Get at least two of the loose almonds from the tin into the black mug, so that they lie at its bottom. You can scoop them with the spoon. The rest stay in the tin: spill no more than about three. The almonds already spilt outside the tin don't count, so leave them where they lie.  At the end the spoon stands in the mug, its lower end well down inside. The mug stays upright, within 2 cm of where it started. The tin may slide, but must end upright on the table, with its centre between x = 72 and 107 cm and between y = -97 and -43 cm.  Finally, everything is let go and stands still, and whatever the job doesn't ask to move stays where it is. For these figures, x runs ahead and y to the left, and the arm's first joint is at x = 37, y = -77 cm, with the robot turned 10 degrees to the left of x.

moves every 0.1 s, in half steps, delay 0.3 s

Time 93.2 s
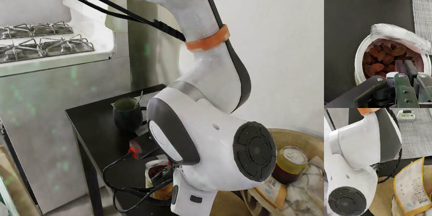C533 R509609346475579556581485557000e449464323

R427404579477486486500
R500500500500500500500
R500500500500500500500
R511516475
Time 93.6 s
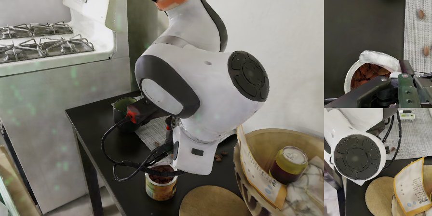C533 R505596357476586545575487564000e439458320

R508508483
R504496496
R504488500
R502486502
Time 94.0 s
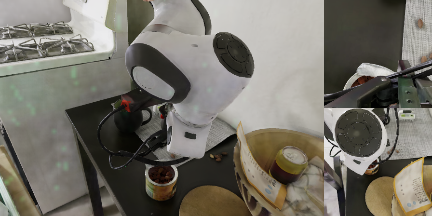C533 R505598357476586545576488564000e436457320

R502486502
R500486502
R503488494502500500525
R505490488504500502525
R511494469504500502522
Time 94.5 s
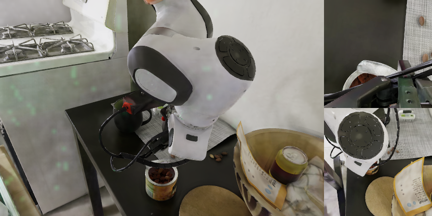C533 R505598357476586544576488564000e437457320

R517498452506500505513
R520502440507502507500
R519502436507500509500
R513498453507500507500
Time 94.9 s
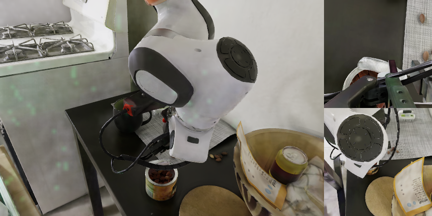C533 R507599354477587544576487564026e438458320

R512500463507500507500
R509500471507498507500
R507500475507498507500
R507498475505498507500
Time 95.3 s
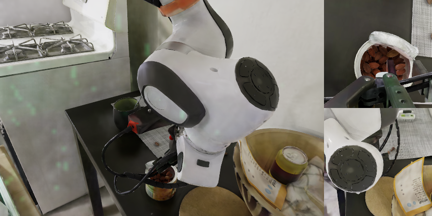C533 R509602345476586546577487563026e442460320

R506496479505500507500
R504494482505500507500
R503492486507500507500
R501490488508500505500
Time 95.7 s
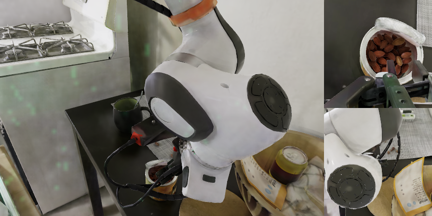C533 R511604341475585546577488563026e445461321

R501490488508500505500
R501490488506500505500
R501486492506498505500
R498484496506498505500
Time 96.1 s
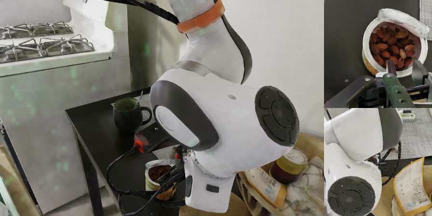C533 R512606339475585547577488562026e448463321

R498482498506498505500
R496480500506500505500
R496478500506500505500
R496478500506500505500
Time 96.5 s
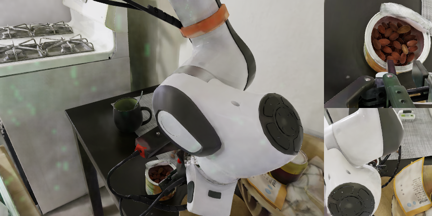C533 R512607338474584547577488563026e449463321

R496478500506500505500
R496478500506500505500
R496478500506500505500
R496480500506500505500
R498482498
R498486498
R496490500
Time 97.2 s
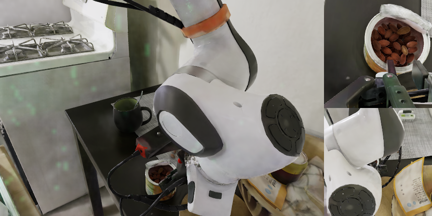C533 R512606338473583548577489563026e449463321

R496490500
R496492500
R496492498
R496494498
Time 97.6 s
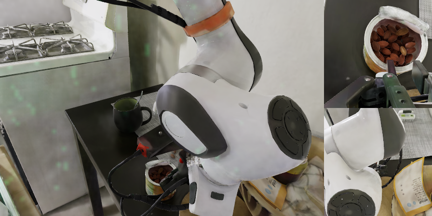C533 R512605338473583549577488562026e449463321

R496494498
R496494500
R496494500
R496494500
R496494500
R498494498
R498494498
R498494498
R498494500498494496500
R496492502497492494500
R495490506493482487500
R495490510492474481500
R495490514489468475500
R493492513487464470500
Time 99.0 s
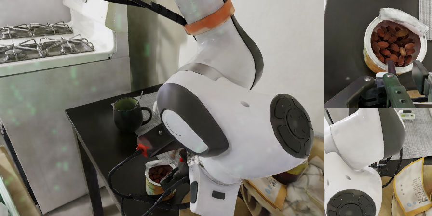C533 R512604338472583548575487565026e448463321

R490494515487462468500
R488496515487462468500
R488502515487462466500
R490508515487462466500
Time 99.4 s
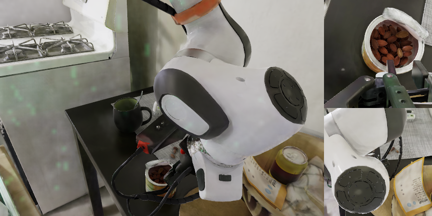C533 R512602340474588540561483577026e444461321

R490510515487462468500
R490512515489464469500
R491510511491470473500
R491508507492478477500
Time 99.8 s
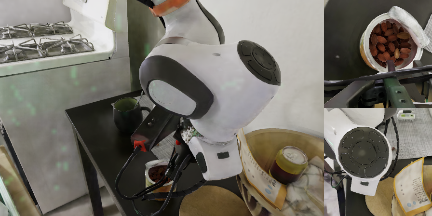C533 R512602342480593531543480588026e440459321

R494506501494486485500
R496502500495492489500
R498502500497494492500
R498502500497496492500
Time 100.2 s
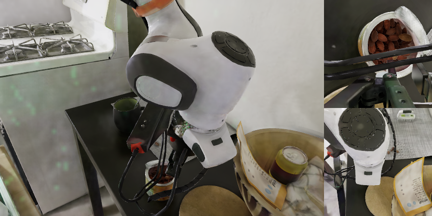C533 R511604344485595526530479593026e438458321

R498502500497498492500
R498502500497498492500
R496502500497498494500
R496502502499498494500
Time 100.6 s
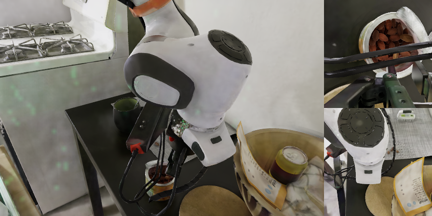C533 R511604343485595526529479594026e437458321

R496502502499498494500
R496502502499498494500
R498502502499498494500
R498500502499498494500
R498500502499498494500
hold
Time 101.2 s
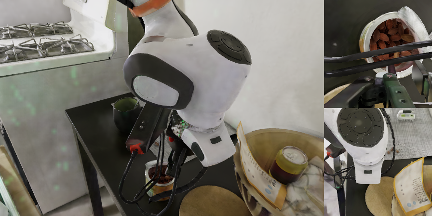C533 R511604343486596526528479594026e437458321

hold
hold
hold
hold
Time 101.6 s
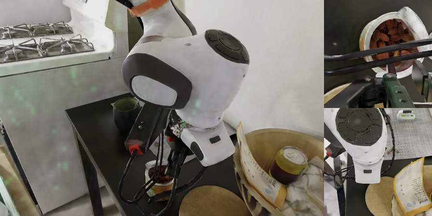C533 R511604343486596526528479594026e437457320

hold
hold
hold
hold
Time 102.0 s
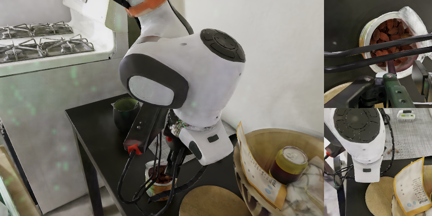C533 R511604344488596525527479594026e436457320

hold
hold
R498506500502500502489
R498512500504500504489
R496518502505498507491
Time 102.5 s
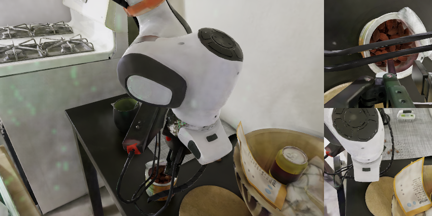C533 R511604344488596525527479594026e436457320

R496526504507500509500
R495532506509500509500
R495536508509500511500
R497534510507502509500
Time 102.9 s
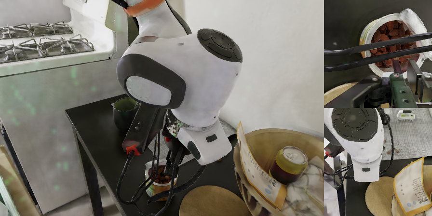C533 R510604344488596525525478594014e437457320

R501532512505502509500
R505530513505502507500
R509528513503502506500
R511526511504502504500
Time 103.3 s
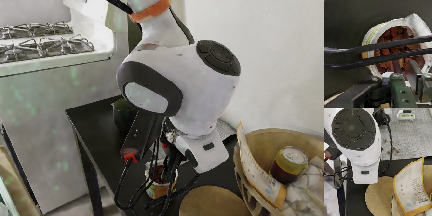C533 R508608344486595527525477594014e438458322

R513526511504502504500
R515524510504504504500
R515522510504504502500
R515520508
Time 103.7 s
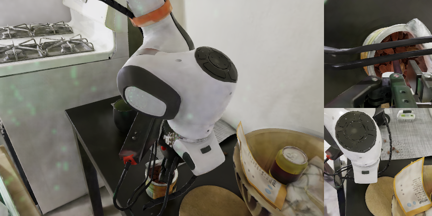C533 R507610345484595527525477594014e440459323

R515518506
R517516506
R518514504
R518514504
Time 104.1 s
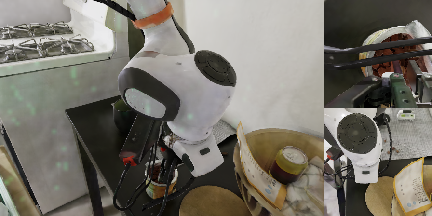C533 R507611345484595528525477594014e441460324

R518514504
R517514506
R517514506
R516514504
R512512503
R512512503
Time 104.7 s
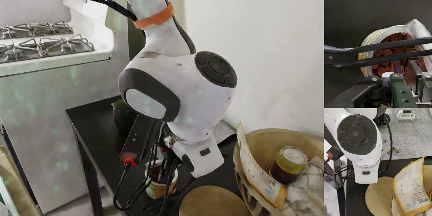C533 R508611345484595528526476594014e441460324

R508510503
R506508503
R506504503
R506504503
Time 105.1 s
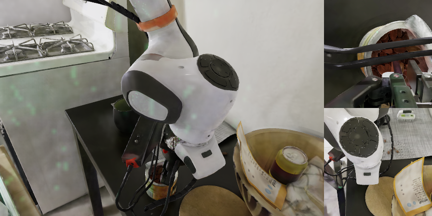C533 R508612345484595528526476594014e442460324

R506504503
R504504502
R504504502
R504504504
R504504504
R504504502
R504504502
R504504502
R504506504
R506506505
R506508505
R506508505
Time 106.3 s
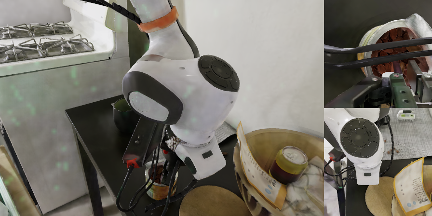C533 R509612346484595528526476594014e443461325

R504508502
R504506502
R504504502
R504502502
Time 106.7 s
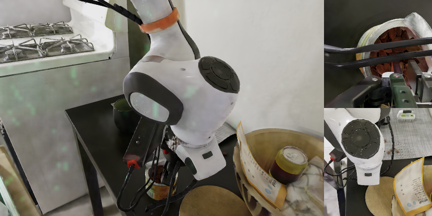C533 R509613346484595529526476593014e443461325

R504502502
R504502502
hold
hold
hold
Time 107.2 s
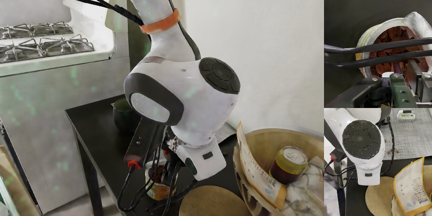C533 R509613346484594529527476593014e444461325

hold
hold
hold
hold
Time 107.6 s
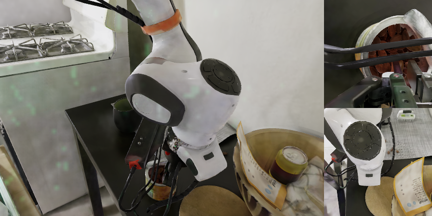C533 R510614346484594529527476593014e444462326

R496500502
R496502502
R496504502
R494506501
R496506502
R496506502
R496506500
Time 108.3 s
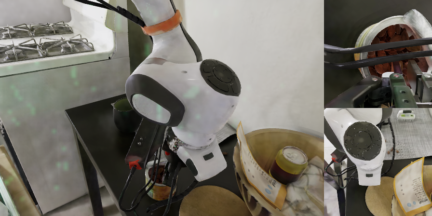C533 R509614346484594529527476593014e444462326

R498506500
R498506500
R500506500
R500504500
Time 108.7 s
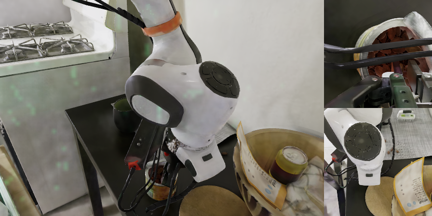C533 R509615347484594529527476593014e445462326

R500504498
R500504498
R500504498
R500504498
R500504498
R500504498
R500504498
R500504498
R500504498
R500504498
R500504498
R500504498
R500504498
R500504498
R500504498
R500504498
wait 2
R500504500
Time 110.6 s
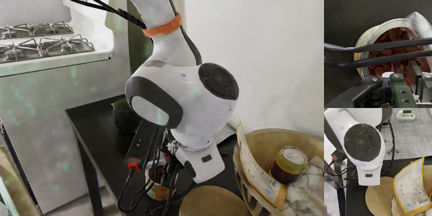C533 R509615347484594529527476593014e445462326

R500504500
R498504500
R498504502
R498504502
R498504502
R498504502
R498504502
R498504502
R498504502
R498504502
R498504502
R498504502
R498504502
R498504502
R498504502500500502486
R498504502500500502486
R498504502500500502489
R498504502500500502495
R498504502500500502495
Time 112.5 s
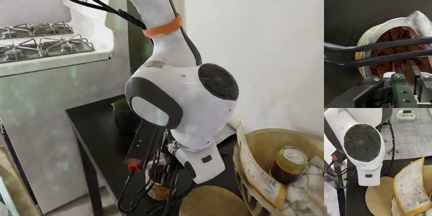C533 R509615346484594529527476593006e445462326

R498504502500500502495
R498504502
R498504502
R498504502
R498504502
R498504502
R498504502
R498504502
R498504502
R498504502
R498504502
R498504502
R498504502
R498504502
R498504502
R498504502
R498504502
R498504502
R498502502
hold
R498500500
R498498500
R498494498
R498492498
R498490496
R496486496
R496484496
R497482494
R497478494
R497476492
R497470492
R497464490
R495452487
R495442487
R493426487
R489412491
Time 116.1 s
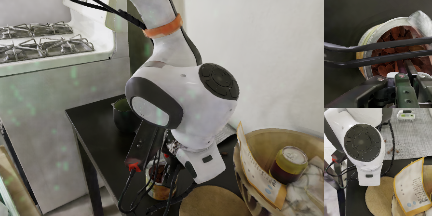C533 R509615346484594528526476594006e445462326

R478400502502500502495
R466392513500502502495
R447390541496502500495
R433390563494502499495
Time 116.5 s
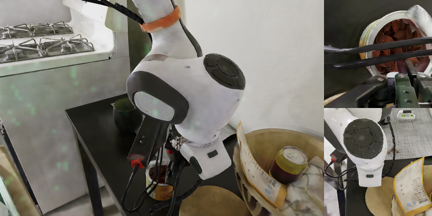C533 R512610344485595527526477594006e441460323

R421400578492502497495
R419410580492502497495
R424422568492502497495
R431436563492504495495
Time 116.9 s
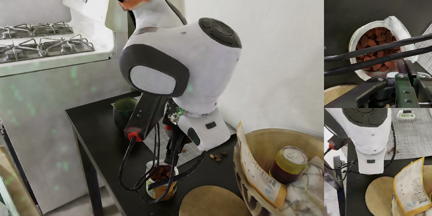C533 R508598352487596523526481595006e432456319

R433444561490504495495
R438452558490504495495
R439458562489504493495
R441462564489504491495
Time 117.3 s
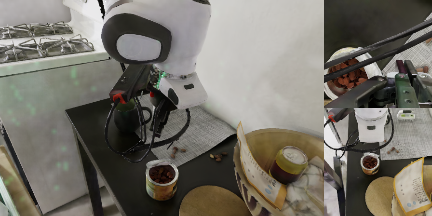C533 R500591365488597519525484595006e424453316

R443464560489504491495
R443468560489504491495
R445468561489504491495
R452470555489504491495
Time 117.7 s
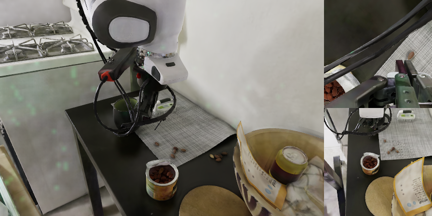C533 R492588377491599514525489596005e420452316

R456472558489504491495
R457476562487504491495
R466478555489504493495
R466486559487504493495
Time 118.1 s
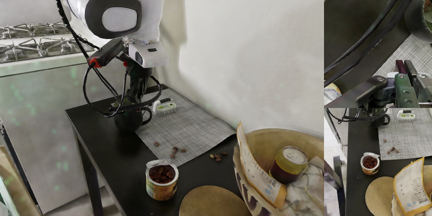C533 R484587388493599509525492596005e418452318

R467494563487504493495
R475496550486504495495
R477506548488504495495
R479514542488504495495
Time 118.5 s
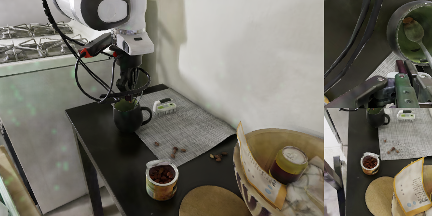C533 R477586399497600506525495597005e417453321

R488526533490504497495
R493536523492504497495
R505544513494504495495
R512546503496504496495
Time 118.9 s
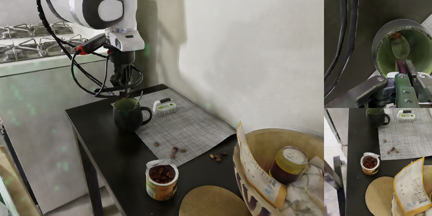C533 R472589407498600503525498597005e420454327

R512532497496504496495
R512526497496504496495
R513516495497502494495
R515512496497502494495
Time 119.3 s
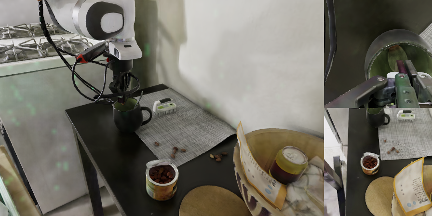C533 R470598409497600502526499597005e424456332

R513506495497502494495
R513504495497502494495
R513502495499502494495
R513502495499502494495
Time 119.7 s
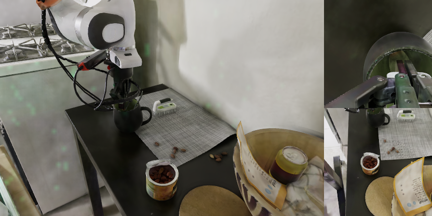C533 R470603409497600501526499597005e426458335

R513498495496502496495
R511498493496502496495
R511496493496502496495
R513492495497502494495
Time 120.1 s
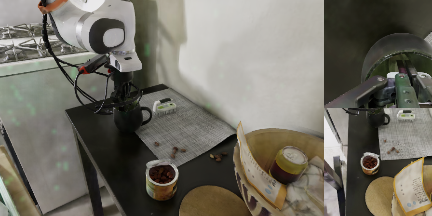C533 R471605409497600502526499597005e428459337

R513488495499502494495
R513486495499502494495
R513484495499502494495
R511484493496502496495
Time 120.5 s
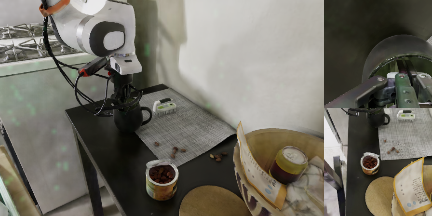C533 R470607409497600501526499597005e428459338

R511484493496502496495
R511484493496502496495
R511484493496502496495
R511484493496502496495
R511484493496502496495
R511484491
R507486491
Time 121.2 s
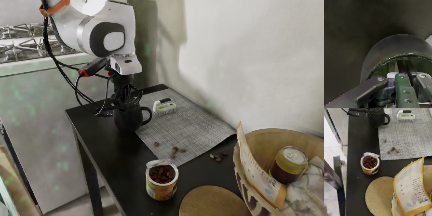C533 R471607409498600502526499596005e428459338

R503488490
R499488490
R499488492
R499488492
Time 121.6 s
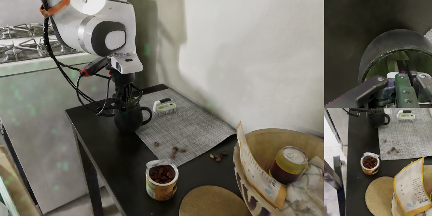C533 R472606410499600501527499596005e428459338

R499488490
R499488490
R499488490
R497488490
R497488490
R497488490
R497488490498500500514
R497488490498500500510
R497488492498500500510
R497490492498500500507
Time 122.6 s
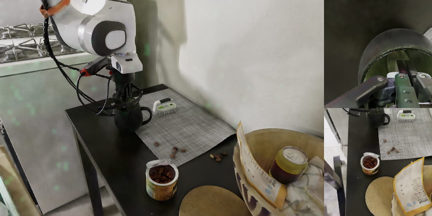C533 R472606410499600501527499596006e428459338

R497482492
R497472492
R497442492
R499416492
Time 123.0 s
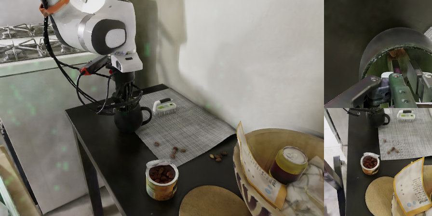C533 R472605409500600501527499596015e427459337

R503390492503500510500
R507374491504500517500
R515370488509500529500
R522374486514500538500
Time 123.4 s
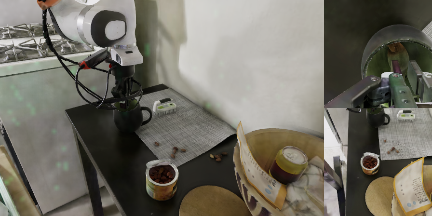C533 R473597409499600500527500596015e424457333

R521402490514498538500
R517428496513498532500
R508464503510496521500
R497486508507496513500
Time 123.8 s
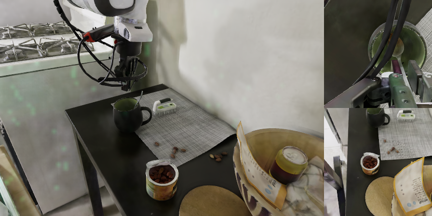C533 R476578407485599503529501596015e420454325

R491500509505496509500
R491502509505498509500
R493504509505498507500
R493502509505498507500
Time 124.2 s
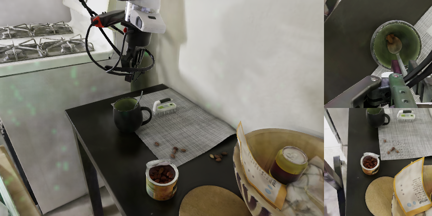C533 R478573406479598505528501596015e420453323

R495504510503498506500
R495504510503498506500
R495502510503498506500
R495502510505498507500
R495502512505498507500
R495504512505498507500
R495504510505498507500
R493496507505498507540
R489490505503498506540
R480472500503498506540
